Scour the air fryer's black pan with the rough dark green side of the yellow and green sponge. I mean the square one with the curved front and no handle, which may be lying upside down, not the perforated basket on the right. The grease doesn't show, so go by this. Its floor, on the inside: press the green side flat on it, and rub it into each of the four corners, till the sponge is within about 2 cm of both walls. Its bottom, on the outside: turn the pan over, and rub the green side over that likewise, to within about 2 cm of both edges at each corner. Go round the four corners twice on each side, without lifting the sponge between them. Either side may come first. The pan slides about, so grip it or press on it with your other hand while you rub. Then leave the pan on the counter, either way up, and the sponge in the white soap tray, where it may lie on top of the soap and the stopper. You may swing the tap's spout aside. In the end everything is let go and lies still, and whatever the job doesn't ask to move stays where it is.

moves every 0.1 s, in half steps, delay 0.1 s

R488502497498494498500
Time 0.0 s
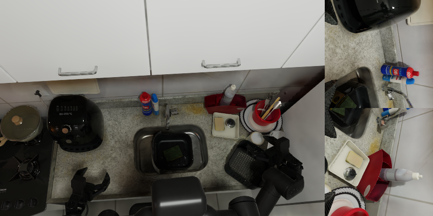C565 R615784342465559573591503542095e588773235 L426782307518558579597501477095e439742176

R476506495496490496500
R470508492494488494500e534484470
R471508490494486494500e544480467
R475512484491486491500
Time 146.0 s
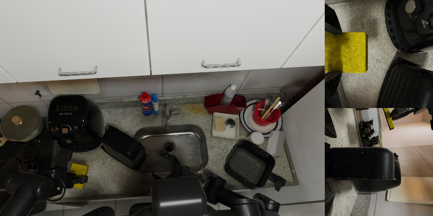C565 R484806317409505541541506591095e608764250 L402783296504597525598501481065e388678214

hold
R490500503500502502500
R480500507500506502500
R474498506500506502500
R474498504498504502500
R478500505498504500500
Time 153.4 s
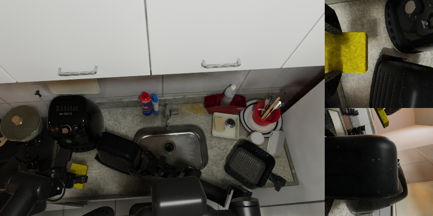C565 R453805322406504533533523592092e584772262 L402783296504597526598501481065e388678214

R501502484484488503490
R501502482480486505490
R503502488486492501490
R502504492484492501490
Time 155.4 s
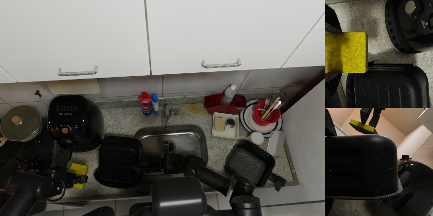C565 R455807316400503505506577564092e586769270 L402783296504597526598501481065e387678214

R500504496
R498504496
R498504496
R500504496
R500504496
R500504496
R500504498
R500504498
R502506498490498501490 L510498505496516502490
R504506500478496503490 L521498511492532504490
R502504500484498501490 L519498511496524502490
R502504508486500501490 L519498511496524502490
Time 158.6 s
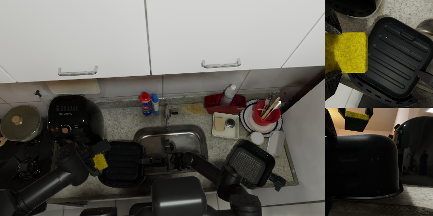C565 R458822318400501497501600505092e573767280 L420787309504600506542503409065e380701243

R497504510492502502490 L524516499498516500490
R497508510488502503490 L522512505498520502490
R497510512488500503490e466486524 L530518504496520500490
R495506512490500501490e468486524 L526514506496518500490
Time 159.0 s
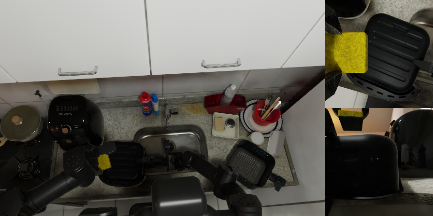C565 R459824318400499497500600496092e568766282 L424789311503600504530503405065e380710246

R497502510 L520512507498516502490
R498500508 L517510509498514502490
R500498506 L518510507498514500490
R500498504 L515508509500512500490
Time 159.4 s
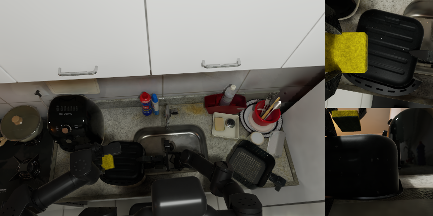C565 R458825319400499497499600492092e564764285 L428791312502600502519502402065e381717248

R500498504 L512506507500512502490
R502500506 L514506505498510500490
R502500506 L510506505498508500490
R500500504 L508504504500508500490
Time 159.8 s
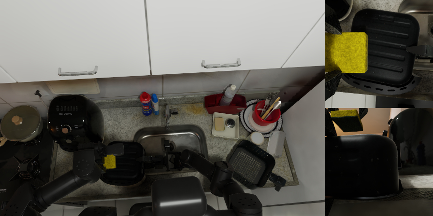C565 R458825319400499497499600492092e564764285 L430792314501600501511501401065e382719250

R500498504 L510504505500508500490
L510504505500506500490
L510506505500508500490
L510504505500508502490
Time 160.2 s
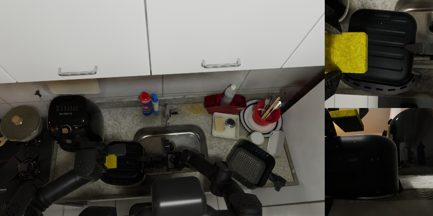C565 R458825319400499497499600493092e565764285 L431793315501600501506501400065e383721251

L510504505498508502490
L512506505498508500490
L510504507500508500490e501496510
L510504505500508500490e501494510
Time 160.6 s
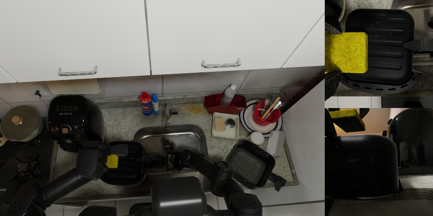C565 R458825319400499497499600493092e565764285 L433794315500600500501500400065e383722252

L506502506500508502490
Re504494508 L504502506
Re504494508 L506502502
hold
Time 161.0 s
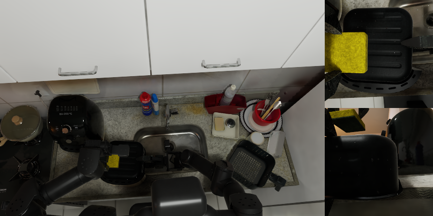C565 R458825320400499498499600493092e565764286 L433794316499600500497500400065e384722254

R498500496
R498500496
R498500496
hold
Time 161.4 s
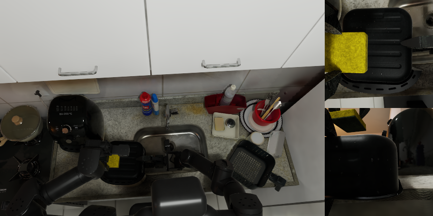C565 R458825319400499497500600493092e565764286 L434794316499600500496500400065e384722254

hold
hold
hold
R500500502 L501506510
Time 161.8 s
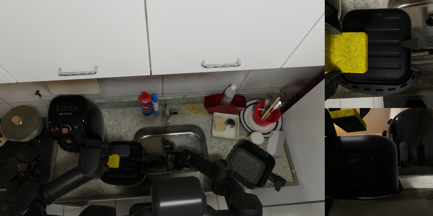C565 R458825319400499497499600493092e565764286 L434794316499600500496500400065e384723254

L503512520
L503516524498500500490
R498502502 L502516526
L502514528498500502490
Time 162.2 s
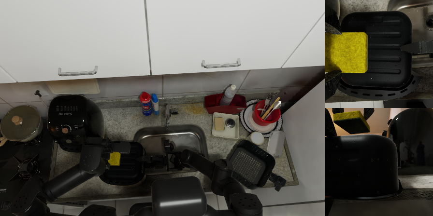C565 R458825319400499497499600493092e565763286 L434797320499600500496500400065e385725257

L502514526
L505514524e509500525
R500502498 L503514524498502500490e507496524
L500512528
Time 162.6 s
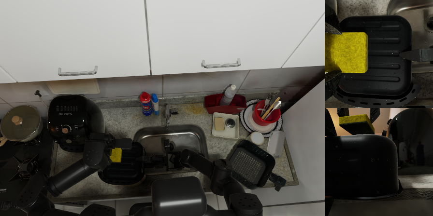C565 R458825320400499497499600493092e564763286 L435800325498600498496498400065e388728261

R500504498 L502514528498500502490
L502514526
R500504498 L504514526
R502504498 L502514526498500500490
